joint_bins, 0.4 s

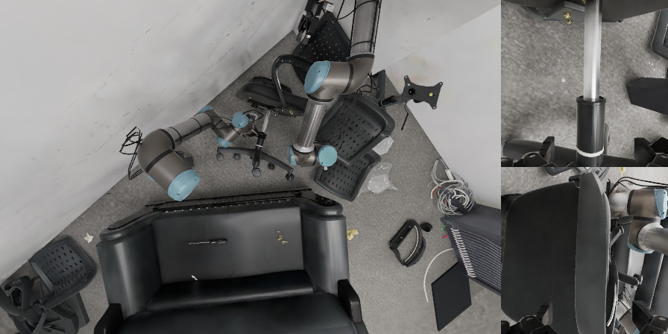R joints 84 -41 35 -29 -78 -97, 568 -327 585, -78 29 -55, -59 -6 81, 87. L joints -141 -114 -121 -27 67 -210, 148 -101 337, -23 -35 -91, -34 -85 41, 87. Camera 87 3 1529, -11 -4 -99, -8 -100 5

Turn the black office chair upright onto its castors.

129 119 147 117 129 128 254 125 119 129 137 128 125 255
